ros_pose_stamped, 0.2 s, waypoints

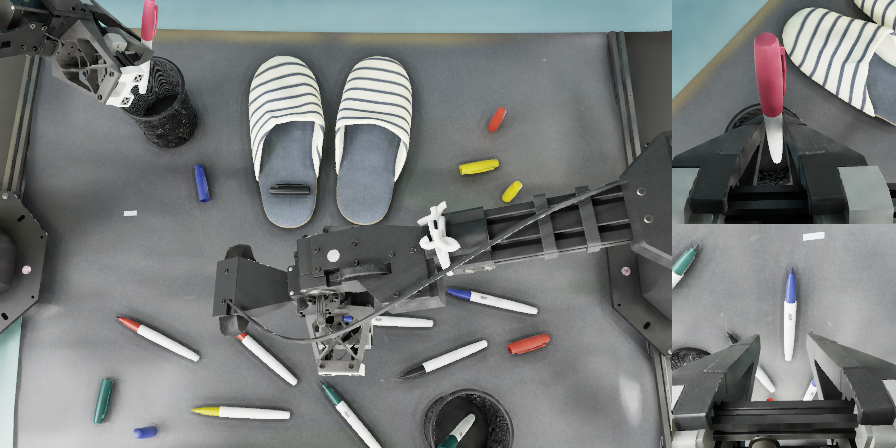R -64 -34 92, -5 -14 -99, 100 -1 -5, 32. L 224 214 183, 41 -47 -78, -75 -66 1, 10. Camera -159 -21 784, 28 1 -96, 2 -100 -1
right_pose: {position: {x: -0.0637, y: -0.0340, z: 0.0916}, orientation: {x: 0.706, y: 0.704, z: -0.069, w: 0.034}}
right_gripper: {position: 0.0319}
left_pose: {position: {x: 0.2236, y: 0.2143, z: 0.1833}, orientation: {x: 0.862, y: -0.385, z: 0.298, w: 0.140}}
left_gripper: {position: 0.0100}

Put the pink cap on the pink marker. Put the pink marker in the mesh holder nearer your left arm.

right_pose: {position: {x: -0.0595, y: -0.0332, z: 0.0718}, orientation: {x: 0.711, y: 0.683, z: -0.126, w: 0.107}}
right_gripper: {position: 0.0320}
left_pose: {position: {x: 0.2264, y: 0.2242, z: 0.1278}, orientation: {x: 0.868, y: -0.381, z: 0.292, w: 0.128}}
left_gripper: {position: 0.0000}
